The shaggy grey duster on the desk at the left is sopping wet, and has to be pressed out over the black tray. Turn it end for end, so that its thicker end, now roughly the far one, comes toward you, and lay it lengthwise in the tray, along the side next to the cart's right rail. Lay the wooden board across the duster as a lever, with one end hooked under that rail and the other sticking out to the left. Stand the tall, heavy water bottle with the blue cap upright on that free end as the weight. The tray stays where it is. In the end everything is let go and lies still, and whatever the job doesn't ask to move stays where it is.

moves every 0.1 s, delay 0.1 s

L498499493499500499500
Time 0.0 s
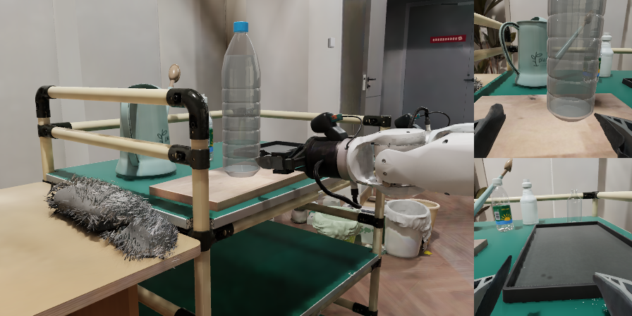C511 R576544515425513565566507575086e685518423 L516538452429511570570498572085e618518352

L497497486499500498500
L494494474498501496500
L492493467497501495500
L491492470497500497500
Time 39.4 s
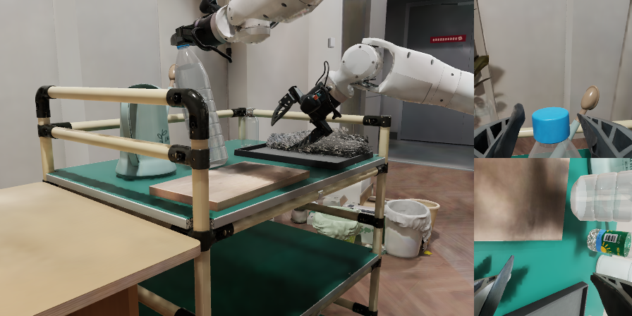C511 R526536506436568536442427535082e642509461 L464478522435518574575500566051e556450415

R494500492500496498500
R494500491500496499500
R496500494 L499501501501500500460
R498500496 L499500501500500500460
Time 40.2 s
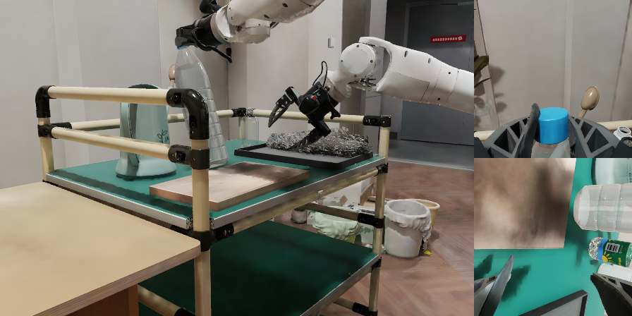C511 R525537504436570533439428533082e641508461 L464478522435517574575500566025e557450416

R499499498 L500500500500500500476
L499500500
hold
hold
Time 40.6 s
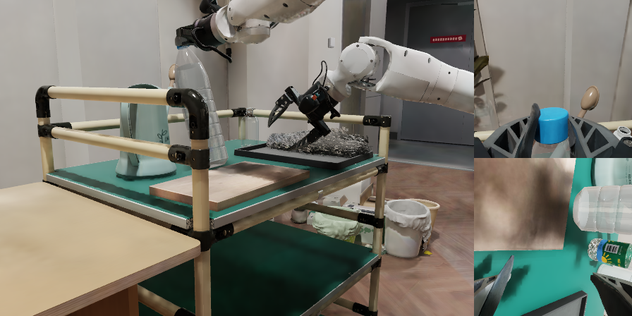C511 R524536504436570533439428532082e641508461 L464478522435517574575500566025e557450416

hold
hold
hold
hold
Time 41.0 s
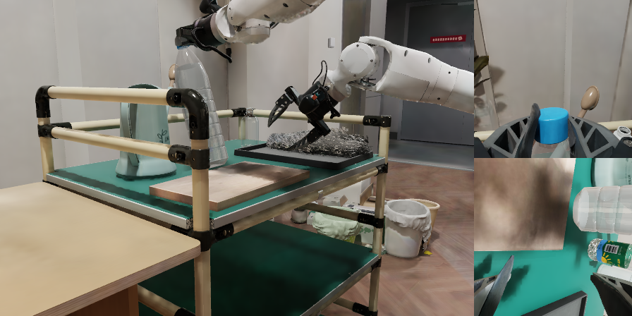C511 R524536504436569533439428532082e641508461 L464478522435517574575500566025e557450416

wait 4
L501500499
L502499498
L505499496
L508498495
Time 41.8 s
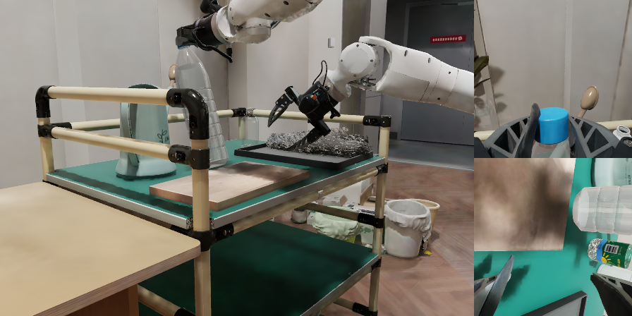C511 R524536504436569533439428532082e641508461 L464478522435517574575501566025e557447416

L509497494
L510497493e491477487
L510497493e490481485
L509498494
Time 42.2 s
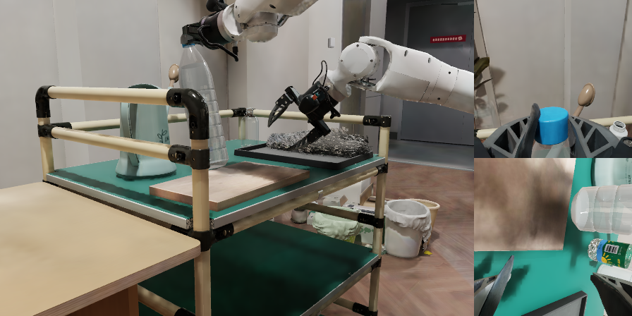C511 R524536504436570533439428532082e641508461 L468477519434517573575502566025e555438413

L509499497
L509500498
L509500497
L509501497
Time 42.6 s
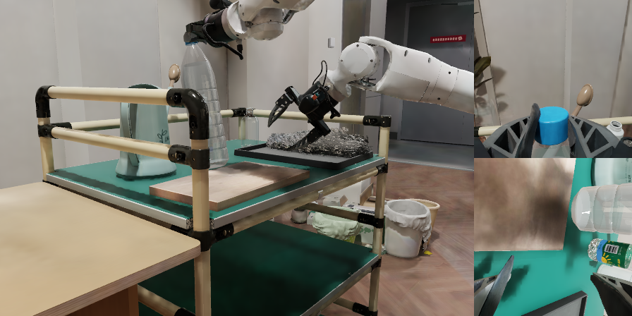C511 R524536504436570533439428532082e641508461 L470476517434517573574501567025e554433410

L507502497
L506503498
L505503499
L504503500
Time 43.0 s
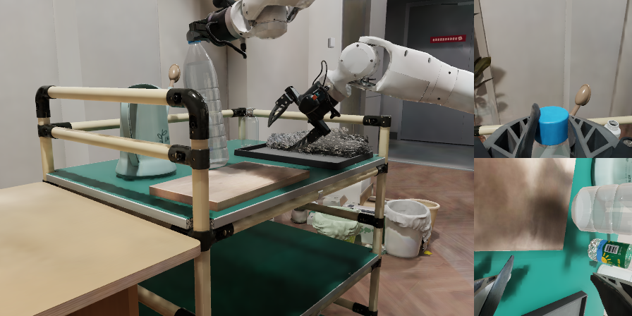C511 R524536504436570533439428532082e641508461 L472475516434517573575500567024e554430409

L503504500e497501496
L503504500e496501497
L501504499
L502504500
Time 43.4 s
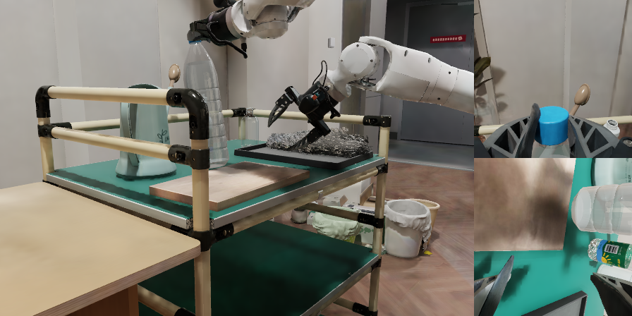C511 R524536504436570533439428532082e641508461 L472475516434517574575500567024e553430409

L502503500
L502503500
L502503500
L501503500
L501503500
L501503500
L501503500
L501503500
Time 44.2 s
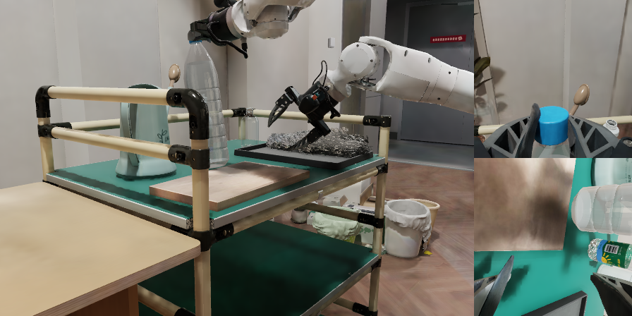C511 R524536504436570533439428532082e641508461 L472475516434517574575500566024e553430408

L502503499
L504502498
L507500495
L510499494
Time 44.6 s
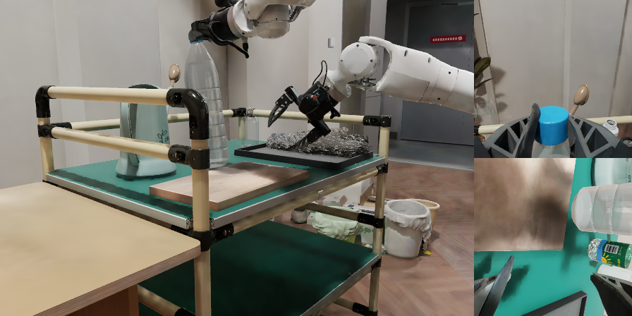C511 R524536504436570533439428532082e641508461 L473475516434516574575500567024e553429408

L511498493
L512498492
L512498491
L511498492
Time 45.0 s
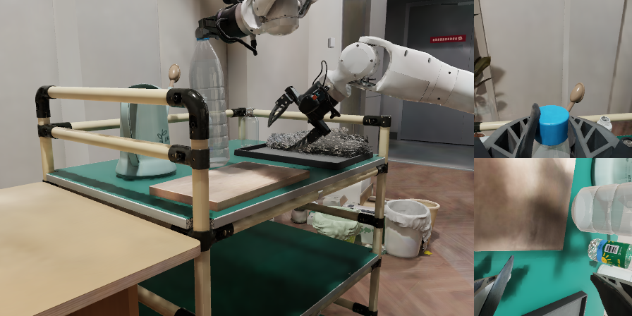C511 R524536504436570533439428532082e641508461 L478474513435517574575500566024e554423406

L509498492
L508498493
L506498494
L504498496
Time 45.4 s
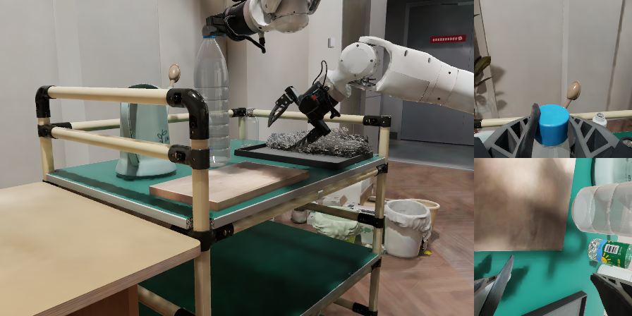C511 R524536504436570533439428532082e641508461 L482473510435517574575500566024e554419404

L501498498
L499498499
L498497500
L498495500
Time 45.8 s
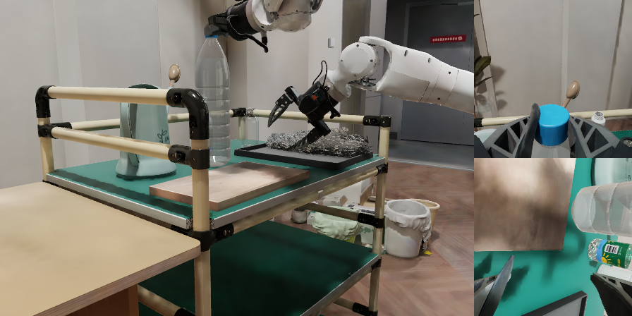C511 R524536504436570533439428532082e641508461 L483473510435517574575500566025e555418403

L496495501
L495494503
L493494505
L492494507
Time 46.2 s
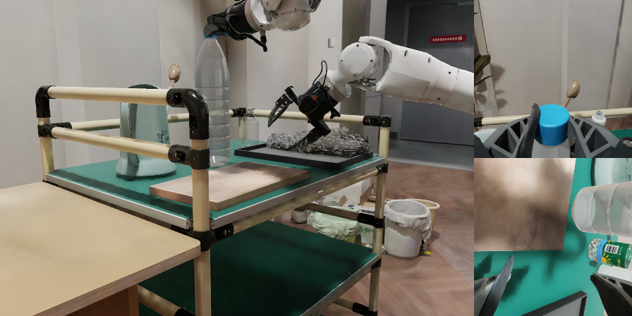C511 R524536504436570533439428532082e641508461 L482473510435519574575500566024e554419404

L492494507
L493495508e496509501
L495497507e496509501
L495499505
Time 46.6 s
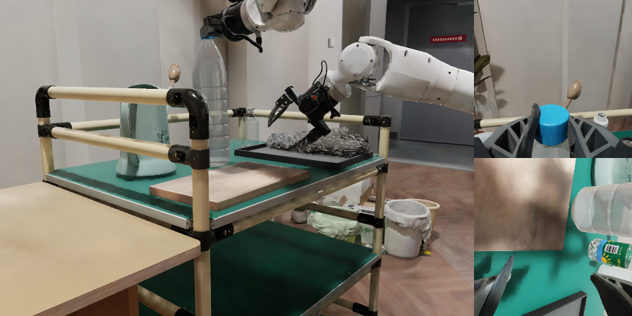C511 R524536504436570533439428532082e641508461 L480474513435519573575501566024e554422405

L497502503
L499504502
L500506502
L501508501
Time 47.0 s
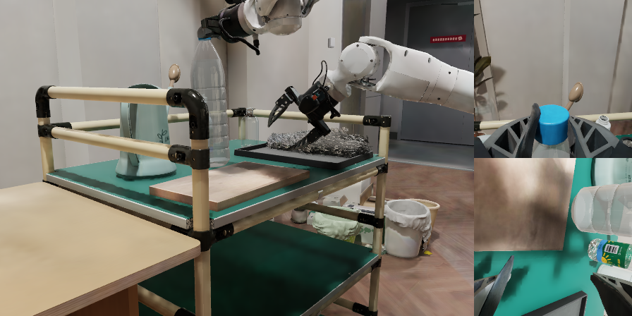C511 R524536504436570533439428532082e641508461 L478474514434517573574500567024e553424405

L502511501
L502511500
L502512500
L503513500
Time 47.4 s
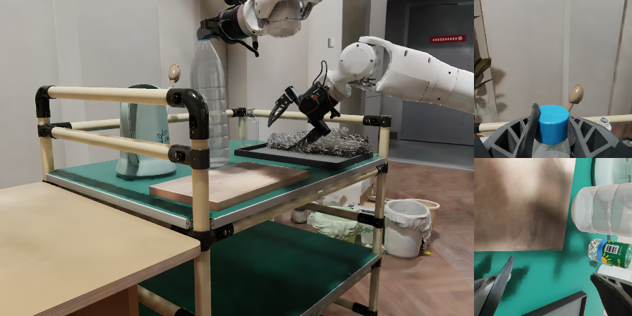C511 R524536504436570533439428532082e641508461 L478474514434515574574500567024e553425406

L503513500
L503513500
L503513500
L503513500
L503513499
L503513499
L503513499
L503513499
L503513499
L503513499
L503513499
L503513499
L503513499
L503510499
L503508499
L503503499
L502499500
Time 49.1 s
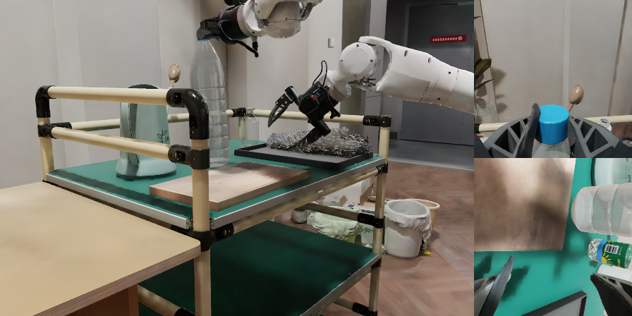C511 R524536504436570533439428532082e641508461 L478474514434515574574500567024e553425406

L501495500500500500490
L500490500
L500489501502501502490
L499487502503500503490
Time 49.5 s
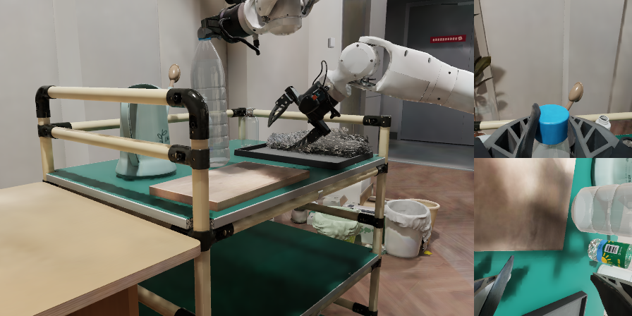C511 R524536504436570533439428532082e641508461 L479474513434517573575500567024e553424405

L498486502504500504490
L498485502504500504490
L498485502504500503490
L497485502503500503490
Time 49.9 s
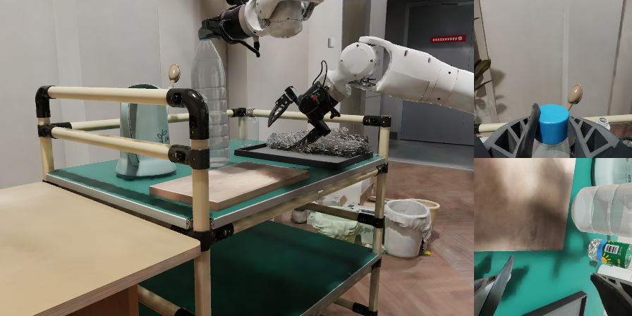C511 R524536504436570533439428532082e641508461 L479474513434514574575500566024e553424405

L497485502503500503490
L497485502503500503490
L497485502503500502490
L497485502502500502490
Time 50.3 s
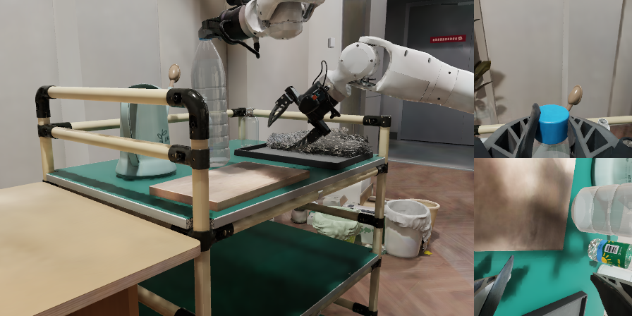C511 R524536504436570533439428532082e641508461 L479474513434513574575500566024e553424405

L497486502502500502490
L497486502502500502490
L497487501502500502490
L498488501
L498491501
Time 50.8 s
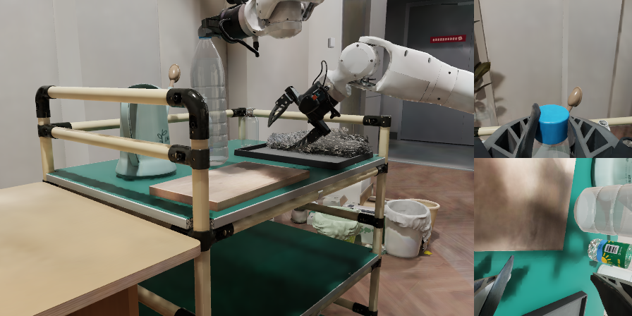C511 R524536504436570533439428532082e641508461 L479473514434513574575501566024e553424405

L499494500
L500497500
hold
hold
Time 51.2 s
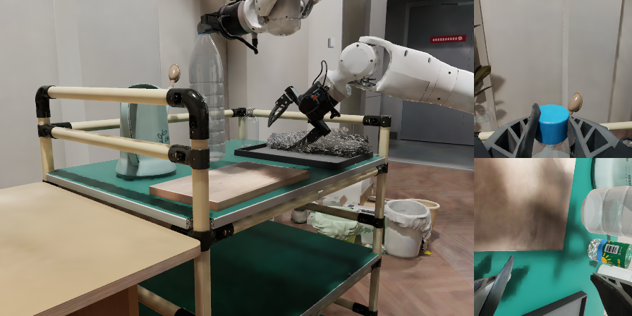C511 R524536504436570533439428532082e641508461 L478470514434511574575501566024e553424405

hold
L500502500
L500504500
L500508501
L499513501
L500514501501500500490
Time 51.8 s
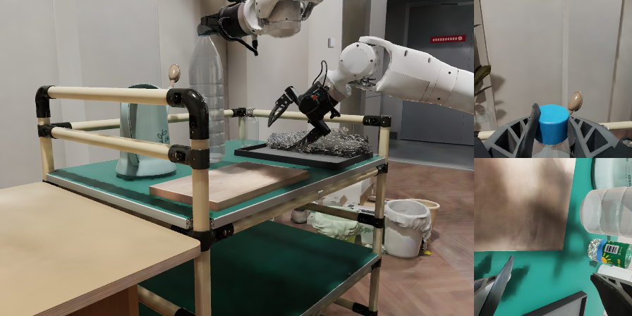C511 R524536504436570533439428532082e641508461 L478472514434511574575500566024e553425406

L500511500
L500509500
L499506501
L499506501
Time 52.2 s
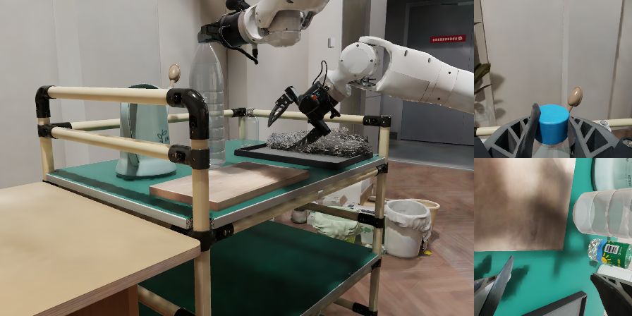C511 R524536504436570533439428532082e641508461 L478476514434510574575500566024e552427406

L500507501
L500509500
L500507500
L500505500
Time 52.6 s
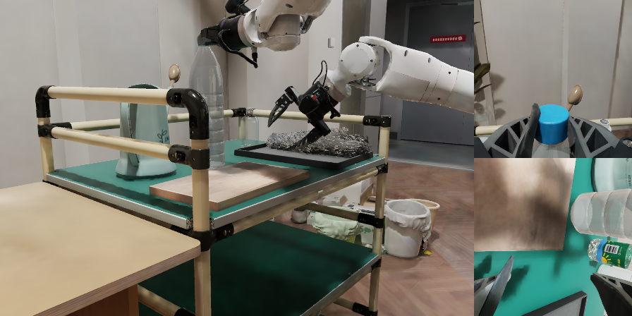C511 R524536504436570533439428532082e641508461 L478477514434510575575500566024e552429407

L500505500
L500505500
L500504499
L501504499
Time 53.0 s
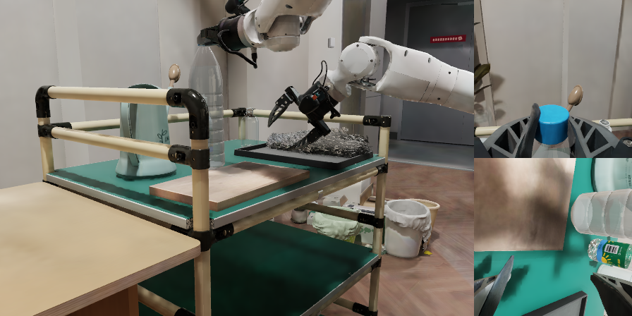C511 R524536504436570533439428532082e641508461 L478477514434509575575500566024e552429407

L501504499
L501504499
L501504500
L501504500
L500504499
L500503499
L500503499
L500503500
L500503500
L500503499
L501503499
L501503500
L500503500
L500503500
L501503500
L501502500499500500538
L501502500499500500538
L501501500500500500531
L500498501500500500511
hold
